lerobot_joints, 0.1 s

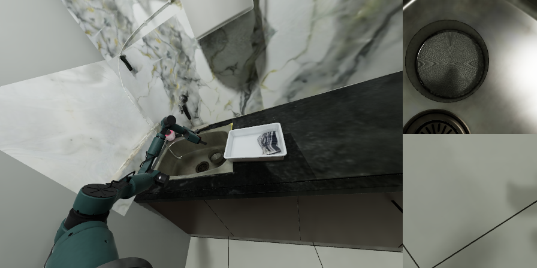R joints 119 -89 74 75 -8 -52 -159, 496 -405 -310, 33 0 -94, -2 -100 0, 86. L joints -153 -50 88 -78 -51 86 30, 759 671 65, 45 -19 -87, -38 -92 1, 86. Base. Head 48 45. Camera 381 27 565, 45 73 -52, 61 -67 -41
{"right_j1.pos": 118.9, "right_j2.pos": -89.3, "right_j3.pos": 73.7, "right_j4.pos": 75.5, "right_j5.pos": -8.1, "right_j6.pos": -51.7, "right_j7.pos": -158.5, "right_grip.pos": 100, "left_j1.pos": -153.2, "left_j2.pos": -49.8, "left_j3.pos": 87.6, "left_j4.pos": -78.4, "left_j5.pos": -51.3, "left_j6.pos": 86.1, "left_j7.pos": 30.2, "left_grip.pos": 100, "forward.pos": 0.0, "left.pos": 0.0, "turn_left.pos": 0.0, "pan.pos": 48.0, "tilt.pos": 44.8}

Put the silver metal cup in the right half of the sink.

{"done": true}
